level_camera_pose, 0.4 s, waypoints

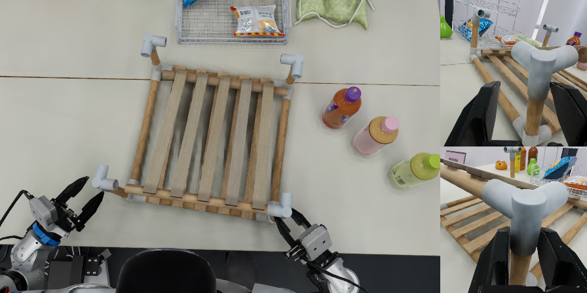R 121 825 92, -59 13 80, 80 0 60, 21. L -257 826 141, 66 -2 75, 73 -22 -64, 46. Camera 947, 0 96 26, 100 0 0
R530706273441513580580500560021 L436707285566498575573478436046

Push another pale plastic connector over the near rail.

R530706273441513580580500559011 L442710288567502574572475436046
